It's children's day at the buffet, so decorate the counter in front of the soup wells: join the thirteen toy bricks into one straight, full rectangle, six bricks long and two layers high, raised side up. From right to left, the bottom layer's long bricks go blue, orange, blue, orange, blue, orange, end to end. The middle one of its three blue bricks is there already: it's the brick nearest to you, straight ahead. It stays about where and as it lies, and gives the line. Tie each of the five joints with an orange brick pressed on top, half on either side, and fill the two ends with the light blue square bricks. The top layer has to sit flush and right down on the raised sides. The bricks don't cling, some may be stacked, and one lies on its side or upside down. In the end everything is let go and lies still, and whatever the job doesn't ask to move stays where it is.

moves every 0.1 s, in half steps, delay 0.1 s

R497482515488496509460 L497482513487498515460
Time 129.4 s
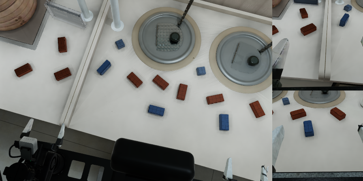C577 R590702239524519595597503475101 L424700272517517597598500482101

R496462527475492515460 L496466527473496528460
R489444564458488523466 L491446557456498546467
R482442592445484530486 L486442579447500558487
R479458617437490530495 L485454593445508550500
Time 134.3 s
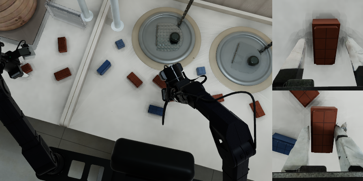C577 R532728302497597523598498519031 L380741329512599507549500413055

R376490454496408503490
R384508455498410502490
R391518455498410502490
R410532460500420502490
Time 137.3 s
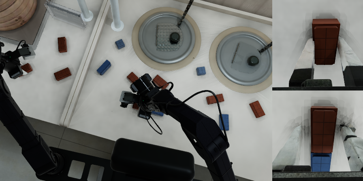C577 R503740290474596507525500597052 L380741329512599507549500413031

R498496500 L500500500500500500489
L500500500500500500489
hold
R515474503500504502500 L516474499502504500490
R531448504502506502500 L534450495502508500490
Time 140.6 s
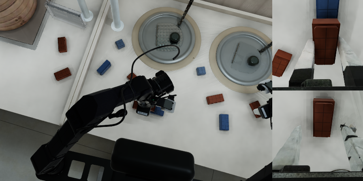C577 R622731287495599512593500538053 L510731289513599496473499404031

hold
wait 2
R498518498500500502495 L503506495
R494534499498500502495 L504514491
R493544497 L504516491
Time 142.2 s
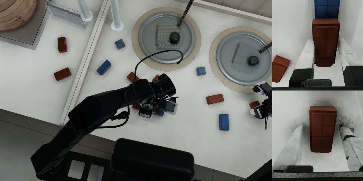C577 R622740288495599513593500537049 L512734288513599497475500403031

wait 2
L500492502
L498486502
L493486506
L489490508
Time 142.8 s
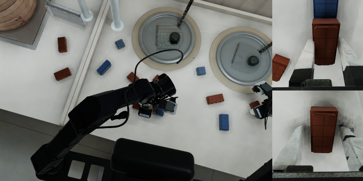C577 R622740288494599513593500537049 L512733288512599496474500403031

L493494504
L496498503
hold
hold
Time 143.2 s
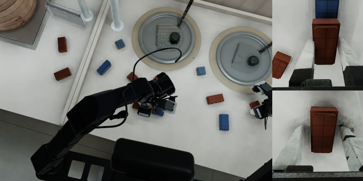C577 R622740288494599513593500537049 L511732289513599497474500403031

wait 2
L502506498500502498490
L503510493
L503510493
L503506495
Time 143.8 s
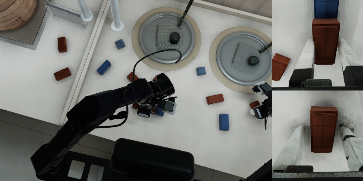C577 R622740288494599513593500537049 L511734288513599497474500403031

L504504497
L504502497
hold
hold
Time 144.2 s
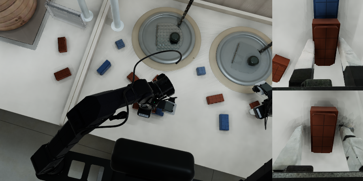C577 R622740288494599513593500537049 L511734288514599497474501404031

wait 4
L500502498
hold
hold
L500502500
L500504500
L500504500
L498506500
L496506501
L496508503
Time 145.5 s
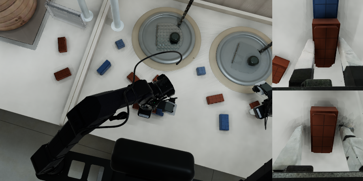C577 R622740288494599513593500537049 L512735288514599497474501404031

L498508502
L500506502
hold
hold
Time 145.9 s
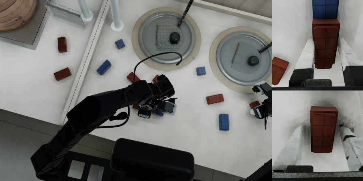C577 R622740288494599513593500537049 L512735288514599497474501404031

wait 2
R500500500500500500470 L498502500498500500540
R500500500500500500470 L498500500500500500540
R500500500500500500483 L498500502500500502540
R500498500500500500488 L500500500500500500524
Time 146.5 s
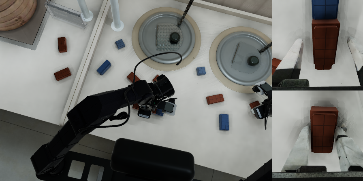C577 R622740288494599513593500537031 L511736288514599496474500404068

R500500500500500500488 L500500500500500500511
R500500500500500500488
hold
hold
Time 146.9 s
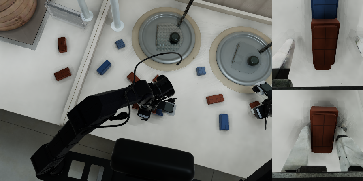C577 R622740288494599513593500537031 L511736288514599496474500404085

hold
R486474503502496500490 L492474510500490500500
R473450506502490500490 L486448521500480500500
R429442503502476500490 L466444542498448500500
R392444502504462499490 L452450555496422503500
R356458495500452500490 L435470561493408508500
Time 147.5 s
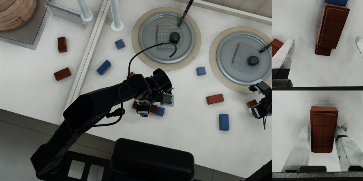C577 R614734288493599513589501545031 L507729292513599497499497400085

R341470490500448502490 L433480561491404508500
R334480489500446502490 L433488561491402506500
R336488489500444500490 L433490563493402506500
R336496489500444500490 L435492561495402505500
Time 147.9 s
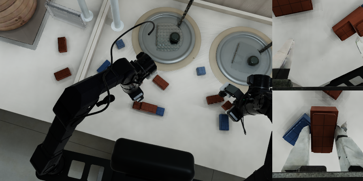C577 R587730286489599508571502570031 L494726304509600499564493424085

R334502488500446502490 L435494561495402505500
R337510483500448502490 L435498561495402507500
R339518484500450500490 L435502562495402507500
R357528483500456500490 L437508560495404505500
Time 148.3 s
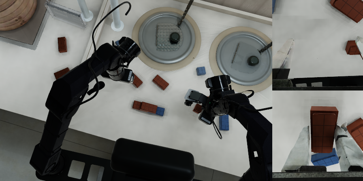C577 R559730284487599505546502589031 L481724316506600500599495486085

R372534486500462500490 L437514560497402505500
R407538487500474498490 L442514553497410507500
R431538492500482500490 L449514547497418505500
R462530494500492500490 L461518537499436504500
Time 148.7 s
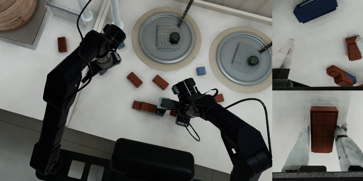C577 R539735282486599503527501596031 L470726326502600500586498551085

R482522500 L467518529498450502500
R494512501 L483518516498470502500
R498506500 L495516507500486500500
L500510502
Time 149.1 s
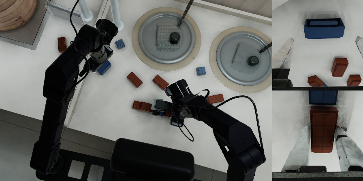C577 R535738282486599503525500597031 L464729332500600500566500575085

L500504500
hold
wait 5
R498506498 L497516496498500502494
R495510497 L493532495498500502494
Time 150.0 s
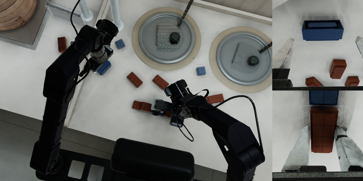C577 R535739282486599503525501597031 L465731332500600500565500576084

R495510497 L495540497
R497508496 L496542499
R498506498 L498530502
L498520502
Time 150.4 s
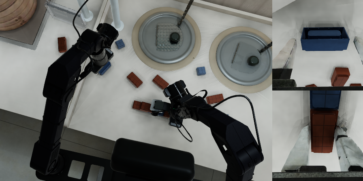C577 R534740282486599503525500597031 L464737331500600500565500576080

L500508502
hold
hold
hold
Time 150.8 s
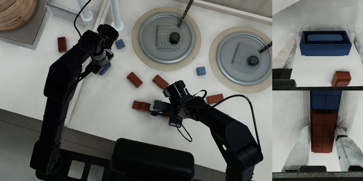C577 R534740282486599503525500597031 L464739332500600500565500576080

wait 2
R500500500502500500523 L500502500502500500471
R500500500502500500523 L500500502502500500471
R500498500500500500516 L498500500500500500483
L500500500500500500488
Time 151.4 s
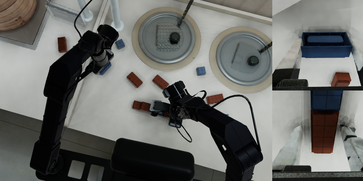C577 R534741282486599504525500597052 L464739332500600500565500576063

L500498500500500500488
L500498500502500500488
hold
R493470504504502501500 L507474503500500492490
R487440507509504502500 L513448505501500484490
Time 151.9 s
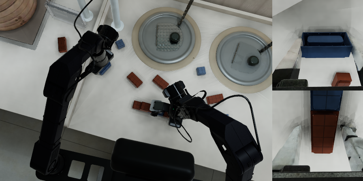C577 R534740282486599504526500597053 L464739331500600499565500576063

R466414521529522502500 L544426507497506454490
R446402534546542503500 L572418503493512428490
R427412540556554513500 L585428499492516414490
R417426544561560520500 L593438495493518409490
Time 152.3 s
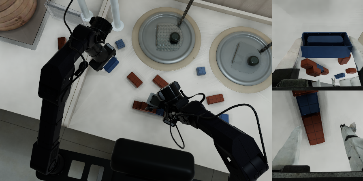C577 R529727288491596526549481585053 L476726331537592492566479572063

R421444543559560529500 L589448496497520415490
R421460541554558534500 L580456494498520423490
R425472544550558543500 L563468497501518438490
R426482546549556547500 L549478498502514453490
